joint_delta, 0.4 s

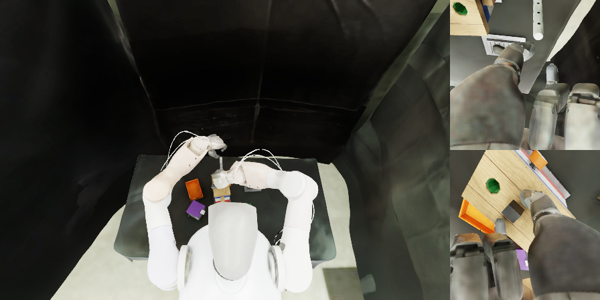R joints 116 -12 -48 85 -130 -22 15, 472 41 151, 50 7 -86, 13 -99 0, 41, tips -49 -73 200, -46 -123 200, -22 -78 97, -3 -80 91, 16 -86 80. L joints 95 -20 -9 51 -107 12 23, 630 47 209, 13 -8 -99, 80 -58 15, 31, tips -45 77 196, -42 115 196, -25 78 97, -3 80 93, 15 86 83. Camera -113 10 1352, 56 0 -83, 0 -100 -1

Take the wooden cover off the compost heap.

R501510486496503492487459t508487495i506517495 L500500500500500500500503t500500500i500500500
